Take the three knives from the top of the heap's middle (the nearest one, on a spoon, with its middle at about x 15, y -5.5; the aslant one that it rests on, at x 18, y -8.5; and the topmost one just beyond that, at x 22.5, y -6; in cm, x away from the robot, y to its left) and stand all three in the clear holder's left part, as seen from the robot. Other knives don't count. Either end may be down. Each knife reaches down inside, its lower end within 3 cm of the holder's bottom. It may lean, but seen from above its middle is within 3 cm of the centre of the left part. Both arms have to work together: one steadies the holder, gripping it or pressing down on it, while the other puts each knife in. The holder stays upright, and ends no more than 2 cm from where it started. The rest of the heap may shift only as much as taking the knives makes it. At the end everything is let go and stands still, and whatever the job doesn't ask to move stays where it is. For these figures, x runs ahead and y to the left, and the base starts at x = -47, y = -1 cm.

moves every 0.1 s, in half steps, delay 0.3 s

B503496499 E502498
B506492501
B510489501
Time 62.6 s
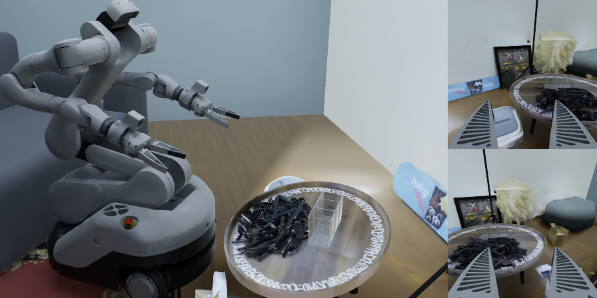C520 R460654640587534464462500408119e317606719 L509654760587536465463499407118e352606806 E500544

B512486501
B514484502
B514483502
B514483502
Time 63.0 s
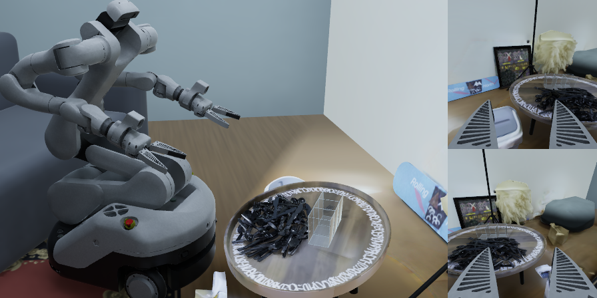C520 R460654639587534464462500408119e317606718 L510654759587536465463499407118e352606805 E500544

B514483502
B514483503
B514483503
B514483502
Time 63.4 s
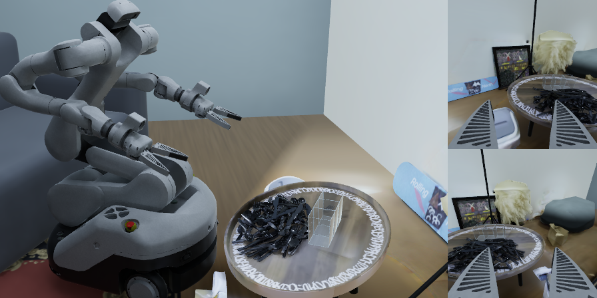C520 R462654634587534464462500408119e319606713 L511654754587536465463499407118e354606800 E500544

B514483502
B514483502
B514483503
B514483503
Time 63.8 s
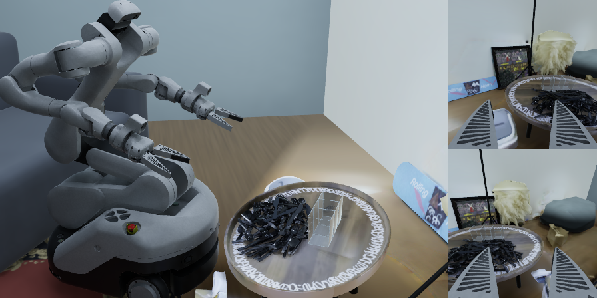C520 R464654630587534465462500407119e320606708 L512654750587536465463499407118e355606795 E500544

B514483503
B514483502
B515484502
B515484502
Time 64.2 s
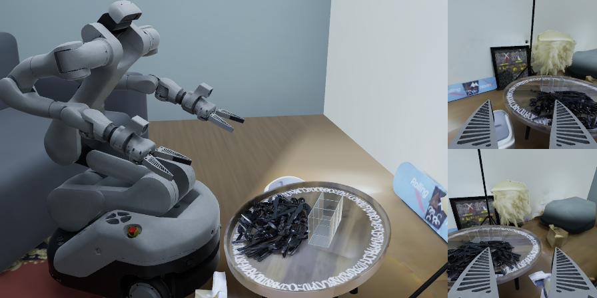C520 R466654625587534465463500407119e322606702 L514654746587536466464499407118e356606790 E500544

B515484502
B514483502
B514483503
B514483503
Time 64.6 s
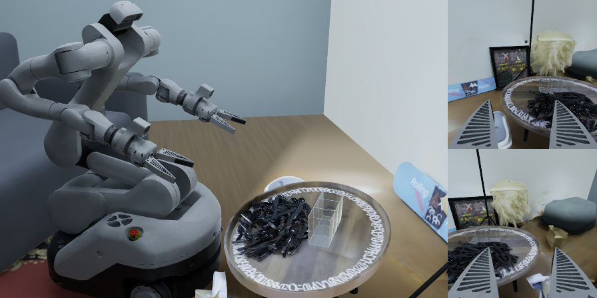C520 R468654621587534465463500407119e324606697 L515654741587536466464499407118e357606785 E500544

B514483503
B514483502
B514483502
B514483502
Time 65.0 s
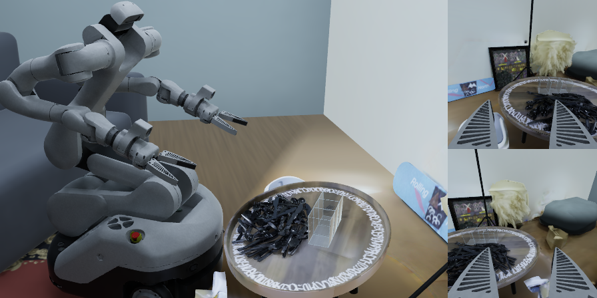C520 R470654616588534466464500407119e325606692 L517654737587536467465499406118e359606780 E500544

B514483502
B514483503
B514483503
B514483503
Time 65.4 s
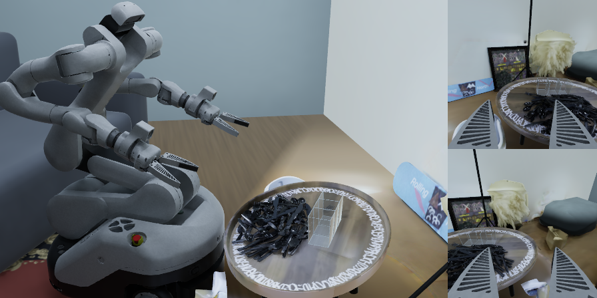C520 R472654612588534466464500407119e327606687 L518654733587536467465499406118e360606775 E500544

B514483502
B514483502
B514483502
B514483502
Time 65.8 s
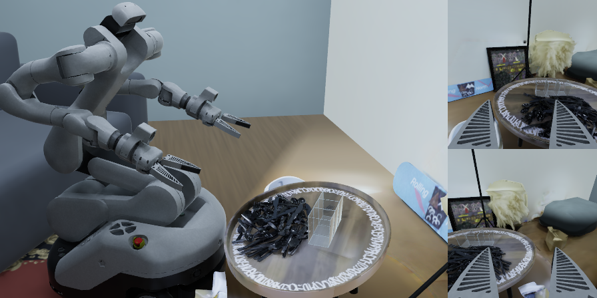C520 R474654607588534467465500406119e329606682 L519654728588536467465499406118e361606770 E500544

B514483502
B514483503
B514483503
B514483503
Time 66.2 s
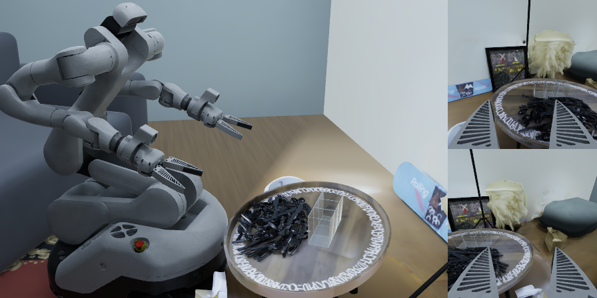C520 R476654603588534467465500406119e330606677 L521654724588536468466499406118e362606765 E500544

B514483502
B514483502
B515483502
B515483503
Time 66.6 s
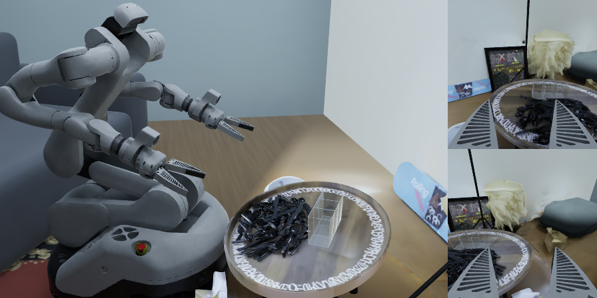C520 R478654598588534468465500406119e332606671 L522654720588536468466499406118e364606760 E500544

B515483503
B514483503
B514483502
B514483502
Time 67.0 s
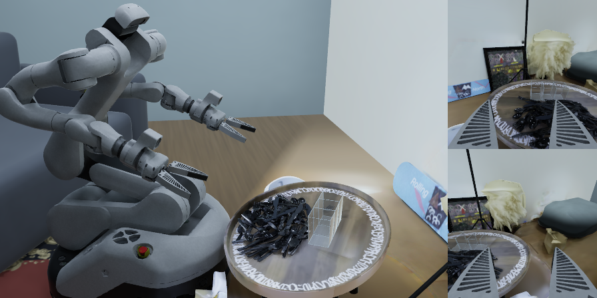C520 R480654594588534468466500406119e334606666 L524654716588536469467499406118e365606755 E500544

B514483502
B514483502
B511487502
B508491501
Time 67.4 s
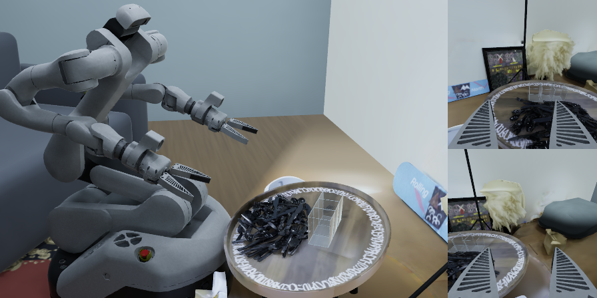C520 R482654589588534468466500406119e336606661 L526654711588536469467499406118e366606750 E500544

B505495501
hold
hold
hold
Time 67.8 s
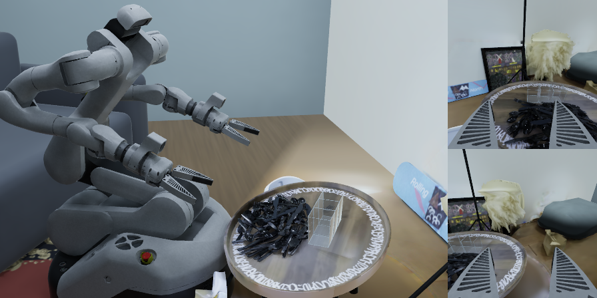C520 R484654586589534469467500406119e337606657 L527654708588536469467499405118e368606746 E500544

hold
R532512508497486503500 L511512488506514506495
R567522515492472507500 L519524474513528512495
R607528522488458508500 L533528455518544515495e624618611
R633532528484450510500 L541532443522556520495e691630641
R645530526482446509500 L548534437526560520495
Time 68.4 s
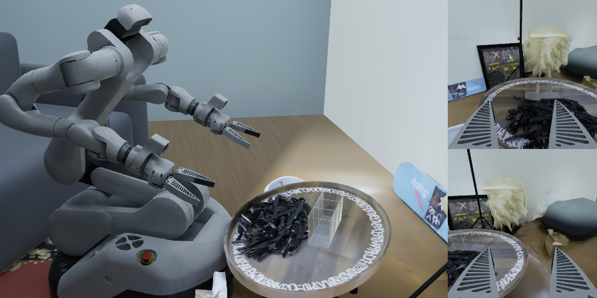C520 R488656586589536474473498404119e340613651 L528658707585541465462501408115e373611750 E500544

R646528523482444509500 L551534440527560518495
R644528517482444509495 L548538445533558516495
R645530519480444509495 L548542449539556516495
R643530514480446509500 L541544448543554513495
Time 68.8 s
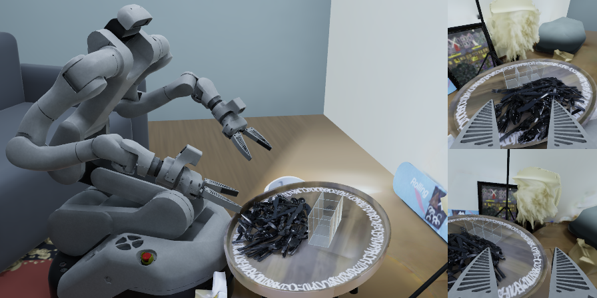C520 R512666593590543503509489401119e358638621 L533667695559560445429505430107e409630773 E500544

R644524511479448507500 L546542456548550509495
R640528512480454505500 L544542455552546503495
R637530516482458504500 L552536454554544496495e724386409
R623538531486466503500 L552534448559542492495e708390374
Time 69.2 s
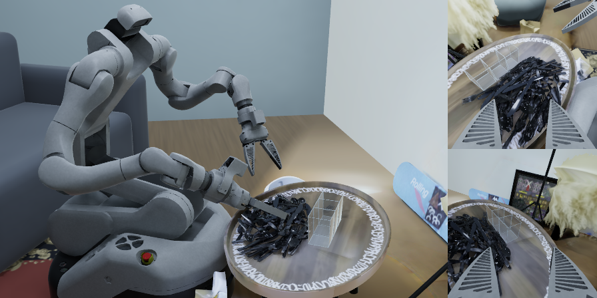C520 R538677601578553534549482415114e391644589 L537680681525580446406506466099e460622784 E500544

R612540541489474500500 L559536445560548490495e694400333
R566516532495486498500 L556516461549530487495e629454360
R546504522499492498500 L551508465543526485495e597468366
R537524527498490501500 L526512459537522491495e581458374
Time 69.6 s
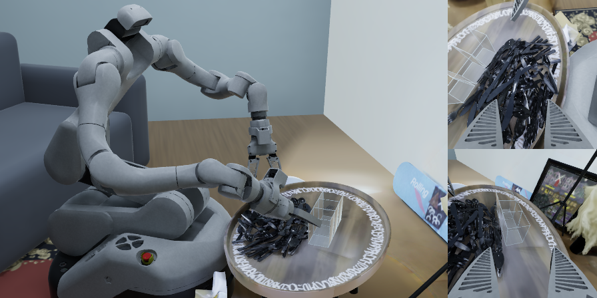C520 R561691609562562548573478435114e423639582 L536693671508594466400507495091e495608771 E500544

R524516521498492501500 L525486462516510492495
R513496508 L525478481504500492495
R503496501 L506494498503496497495
L501500502504496499495
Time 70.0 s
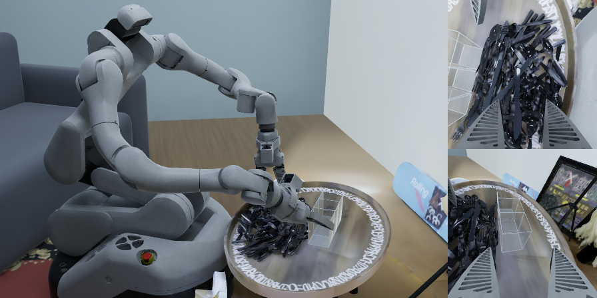C520 R570696614558563552577477441114e436637586 L541698666508599488402510515083e512602750 E500544

L499500503504496499495
L500500500503496497495
L500500500502496499495
L498500501502496499495
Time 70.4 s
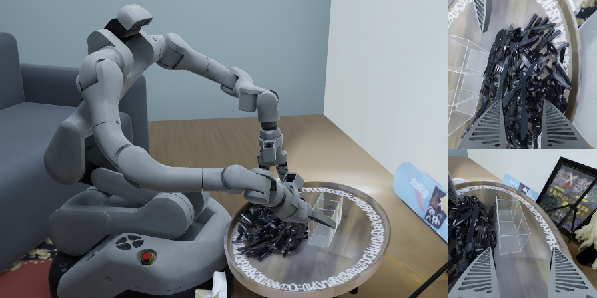C520 R571695614558563552578477441114e438637586 L543696665510599488402512516075e513600747 E500544

L498500501502496499495
L498500501501496497495
L497498499501498497495
L497500499501498497495
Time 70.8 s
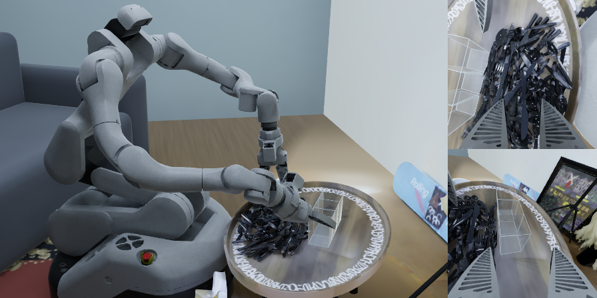C520 R570695615558563552578477442114e438637586 L543696665510599489402512516067e513600747 E500544

L500498500501496497495
L502498499501496497495
L500498500503496497495
L500500500503496497495
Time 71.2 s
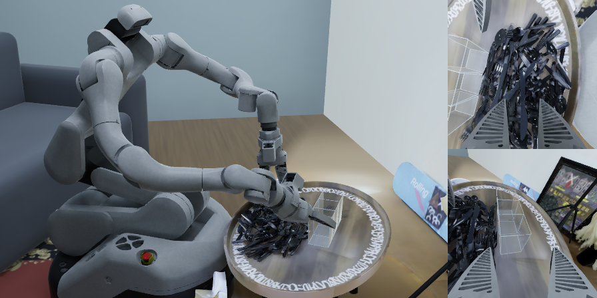C520 R570695615558563552578477442114e438637586 L543697665510599488402511516060e513601747 E500544

L500500500504496499495
L500500500504496499495
L500500500504496499495
L500500500504496499495
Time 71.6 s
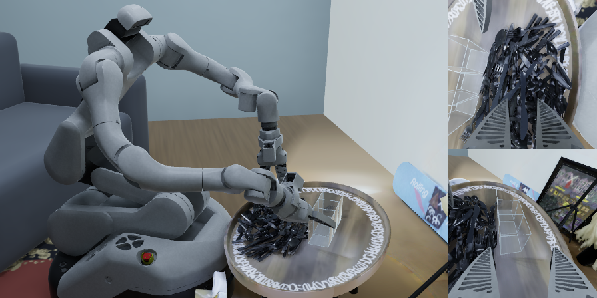C520 R570695615558563552578477442114e438637586 L543696665510599488402512516052e513601747 E500544

L500500500504496499495
L500500500504496499495
L500500500504496499495
L500500500504496499495
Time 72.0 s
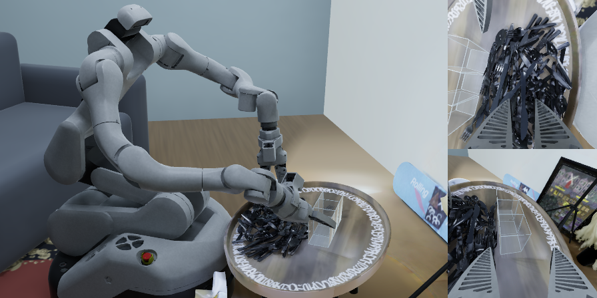C520 R570695615558563552578477442114e438637586 L543696665510599488402512516044e513601747 E500544

hold
hold
hold
hold
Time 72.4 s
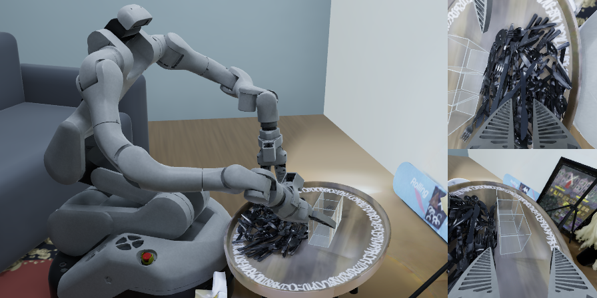C520 R570695615558563552578477442114e438637586 L543696665510599488402512516036e513601747 E500544

L501518497501500502495
L502532495501500504495
L500536494501500504495
L495524493499500504495
L494520494499500504495e508486493
L496520495501500502495e510480492
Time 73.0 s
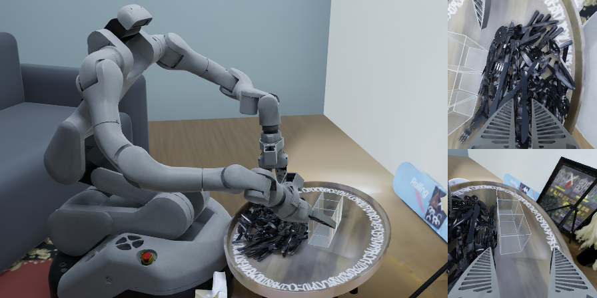C520 R570695615558563552578477442114e438637586 L544700665509599489402511515030e513602746 E500544

L511512500502500499495
L503514501501500502495
L496514499
L493514498e505490496
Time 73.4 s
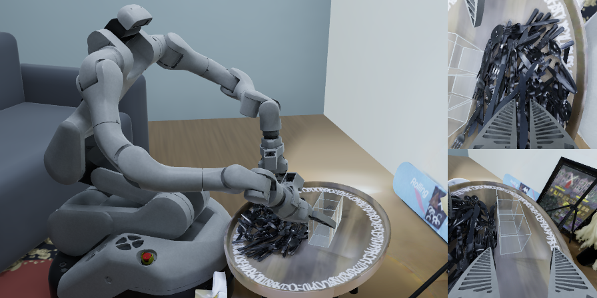C520 R570695615558563552578477442114e438637586 L544704664508599489402509515022e513602745 E500544

L495514498e507486495
L504510501
L503510501
L496510501
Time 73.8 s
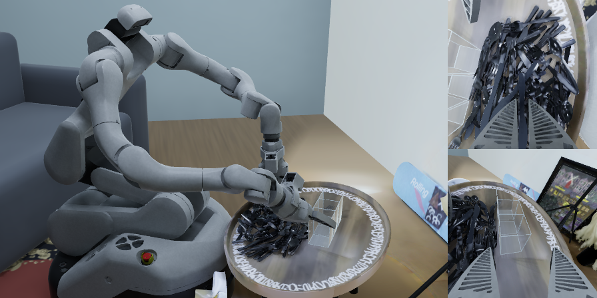C520 R570695615558563552578477442114e438637586 L543706663507599489402508515019e514601745 E500544

L492508501
L491506499
L491506499
L496504499
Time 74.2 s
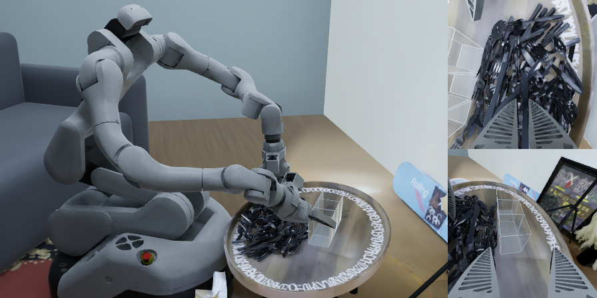C520 R570695615558563552578477442114e438637586 L545707664508599489402509515019e514600745 E500544

hold
hold
hold
hold
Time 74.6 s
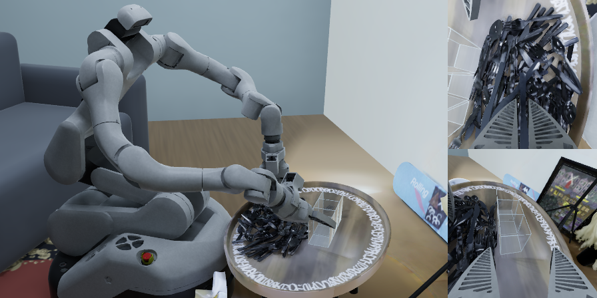C520 R570695615558563552578477442114e438637586 L544708664507599489402509515019e514601745 E500544

hold
L500502500
L500502500500500500495
L500502500500500500495
L500500500500500500495
L500500500500500500495
L500500500500500500495
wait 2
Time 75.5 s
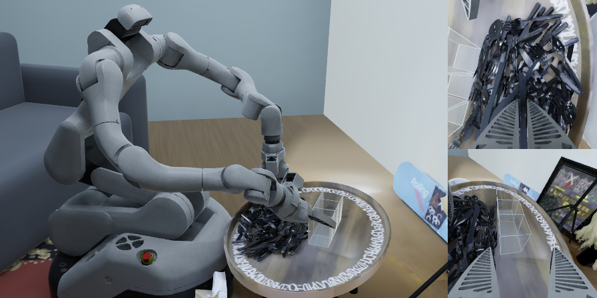C520 R570695615558563552578477442114e438637586 L544708664507599489402509515011e514601744 E500544

hold
L500486500
L500474500
L500462500
L501458502e512460504
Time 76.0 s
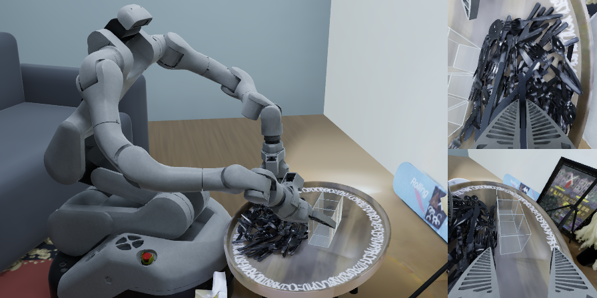C520 R570695615558563552578477442114e438637586 L544708664507599489402509515009e514600744 E500544

L503472501e510468503
L517480500
L507494502
L501498504
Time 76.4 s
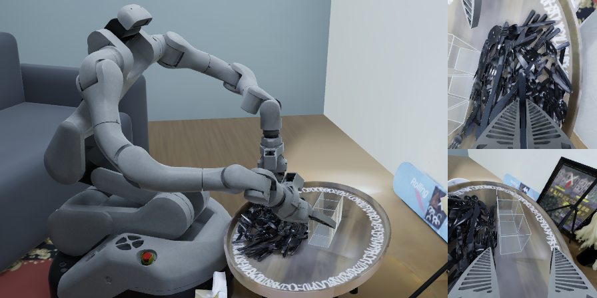C520 R570695615558563552578477442114e438637586 L542702663506599489402507516009e516596745 E500544

L501498504
hold
hold
hold
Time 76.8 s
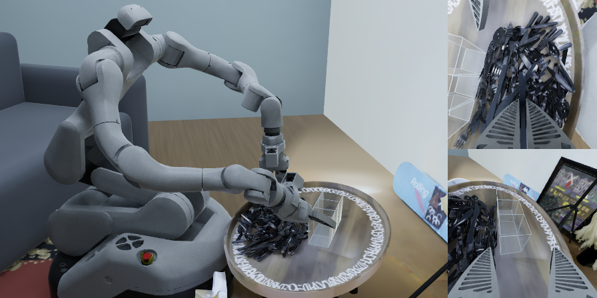C520 R570695615558563552578477442114e438637587 L543701663507599489402508516009e516595745 E500544

hold
R511504526500500500495 L508466497491496499495
R522506552500500500495 L515434495480492498495
R532508574500500500495 L535406496465486497495
R537510580 L544394499454484497509
R533508563502502499495 L566420502448480497500
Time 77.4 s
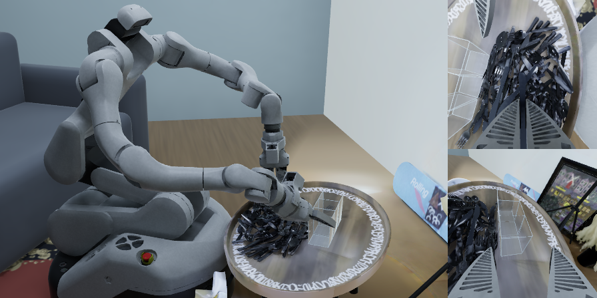C520 R571696618558563552578477442110e439637588 L544695662507598484401510513009e514594749 E500544

R525508542502502499495 L582444497442478499500
R513508519500502500495 L592480495441478501500
R506504504500500500495 L599498493439478502500e435564533
R502502495500500500495 L605498487439478500500
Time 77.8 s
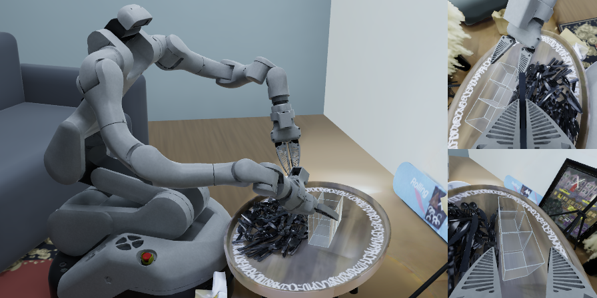C520 R578697632558562553578476442103e444638595 L559671658516586451401516496009e503597768 E500544

R501502497500500500495 L613490484438478498500
R500502500501500502495 L594516491445480500500
R500502500501502502495 L578540498453482499500
R500502500500502500495 L537568510474490498500
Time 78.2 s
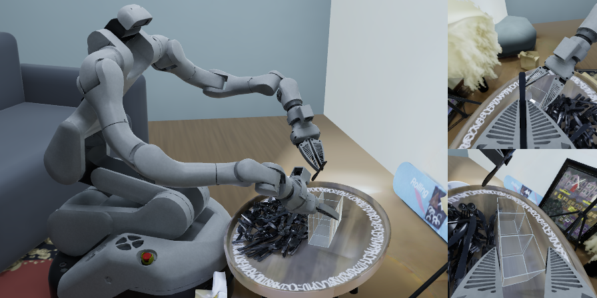C520 R579698633558562553578476442094e445637597 L582664656527556422404511474009e491610774 E500544

R500500500500500500495 L504582518492498501500
R499502498500500500495 L488594521
R499502498500500500495 L491594522
R500500500500500500495 L491578518
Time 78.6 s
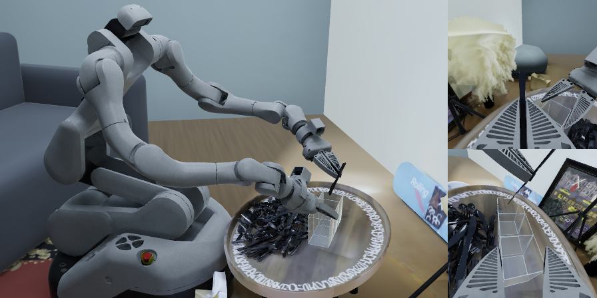C520 R579698634558562552578476442086e445637597 L595673657536534413407503463009e489622767 E500544

R500500500500500500495 L494560513e501520472
R500500500500500500495 L496532506499500498514
R500500500500500500495 L500508500499500498512
R500500500500500500508 L500502500500500500507
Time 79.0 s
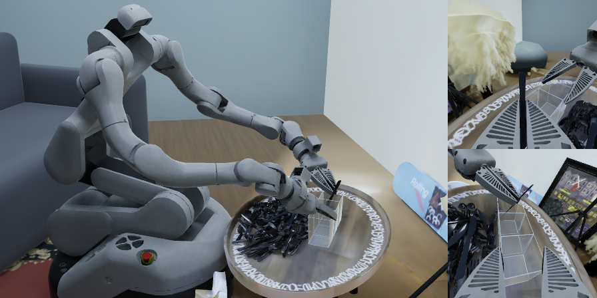C520 R579698633558562552578477442081e445637597 L593690662535535413407502463009e489625763 E500544

hold
hold
hold
hold
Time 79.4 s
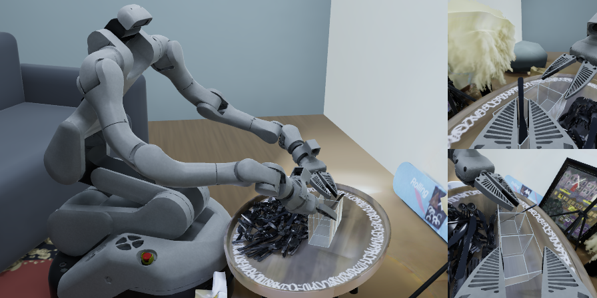C520 R579698633558562552578477442081e445637597 L593692662535534413407503463020e489627761 E500544

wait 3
L492478520
L483454538
L449450530516514497500
L420460513532526495500
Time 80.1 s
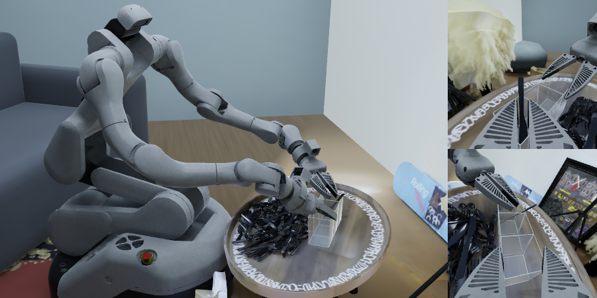C520 R579698633558562552578477442081e445637597 L593691662535534413407503463020e488626762 E500544

L407474488544536493500
L403492470550540491500
L405492459549542489500
L411486457549542489500
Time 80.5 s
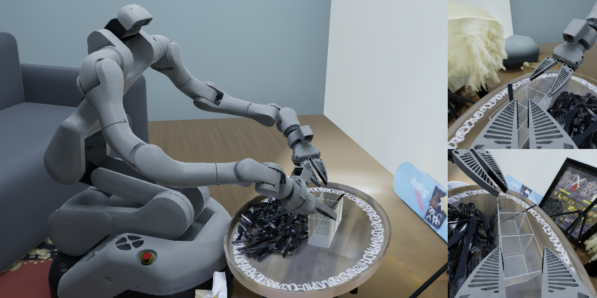C520 R579698633558562552578477442081e445637597 L582682665526546415403509476020e485620772 E500544

L415482456549542489500
L420476454549540487500
L429480455546540486500
L434484451542540487500
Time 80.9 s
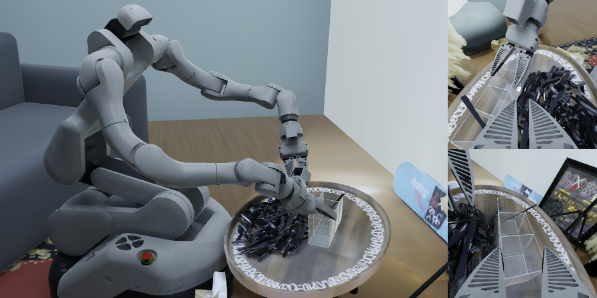C520 R579698634558562552578477442081e445637597 L560684658505574433402517511020e493609772 E500544

L448498455540538488507e581442398
L457510456538538489507e580418383
L482516466538536487509
L493524467538534487507
